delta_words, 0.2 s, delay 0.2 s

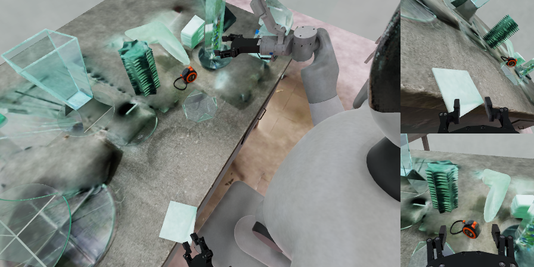R 77 465 609, -88 29 37, 38 -2 92, 71. L -27 668 6, -51 21 84, 51 -71 49, 40. Camera 711, 0 87 49, 100 0 0

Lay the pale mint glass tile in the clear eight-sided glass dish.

L right 14 down 10 near 27 tipaway 12 ccw 4 tipright 11 close 8
